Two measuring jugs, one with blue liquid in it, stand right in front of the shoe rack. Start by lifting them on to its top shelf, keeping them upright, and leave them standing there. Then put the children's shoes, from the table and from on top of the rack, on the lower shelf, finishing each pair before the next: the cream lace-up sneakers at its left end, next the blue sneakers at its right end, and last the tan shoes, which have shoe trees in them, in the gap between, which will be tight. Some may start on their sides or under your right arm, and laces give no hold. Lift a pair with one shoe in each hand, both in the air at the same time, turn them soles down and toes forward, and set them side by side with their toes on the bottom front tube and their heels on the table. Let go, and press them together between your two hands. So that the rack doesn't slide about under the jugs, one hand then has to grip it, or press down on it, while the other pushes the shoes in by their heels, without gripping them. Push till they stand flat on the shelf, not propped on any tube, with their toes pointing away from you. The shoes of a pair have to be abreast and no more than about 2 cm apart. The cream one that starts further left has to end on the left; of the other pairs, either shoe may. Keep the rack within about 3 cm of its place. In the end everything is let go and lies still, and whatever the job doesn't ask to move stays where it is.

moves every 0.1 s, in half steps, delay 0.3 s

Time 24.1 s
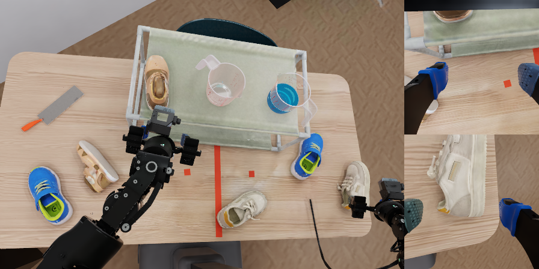C572 R658694260520592533598482490085e632626198 L506663297510582556598500483079e468623225

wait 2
R504520502504504498500
R508540506506506496500
R506554508504506498500
R505552516506506500500
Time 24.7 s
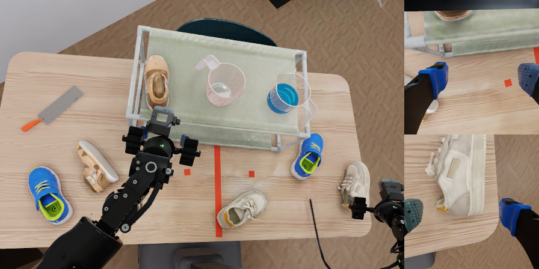C572 R659694260521592533598482490085e632626198 L505663297510582556598500483079e468623224

R505540518504504500500
R503534518
R501516516504502500460
R499504514504502500460
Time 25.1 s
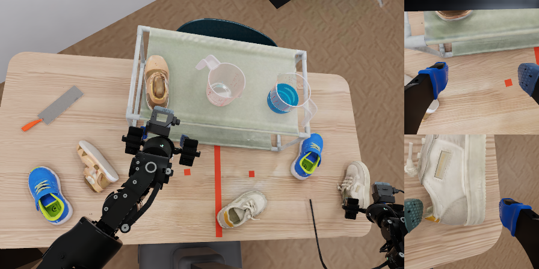C572 R661704259524591534597480486085e629631202 L505663297510582556598500483079e468623224

R499498510502500500460
R498500506502500502460
R498500506502500500460
R498500504500500500460
